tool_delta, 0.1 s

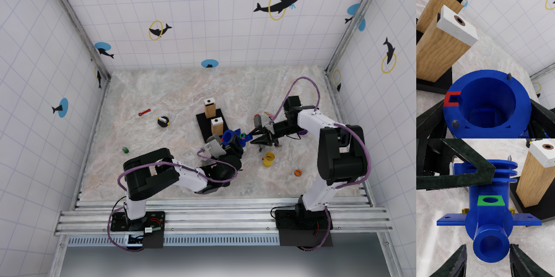R 138 831 466, -86 51 -2, -2 0 100, 36. L 45 827 457, 18 19 97, 71 -71 1, 64. Camera 945, -4 87 49, 100 4 0

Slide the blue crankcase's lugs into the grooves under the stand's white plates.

R504501496500502501499 L500500500500500500459
